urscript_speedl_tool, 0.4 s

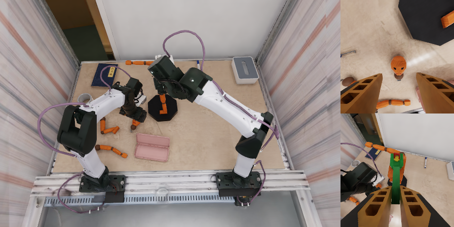R -24 596 490, -23 64 73, 96 0 30, 14. L -179 865 478, 5 99 12, 91 1 -41, 65. Camera 939, 0 87 50, 100 0 0

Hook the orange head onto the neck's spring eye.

speedl(in_tool([0.000, 0.000, 0.000, 0.00, 0.00, 0.00]), a=5) # right
rq_move(255) # right
speedl(in_tool([-0.007, 0.000, 0.047, 0.01, -0.02, 0.00]), a=5) # left
rq_move(76) # left
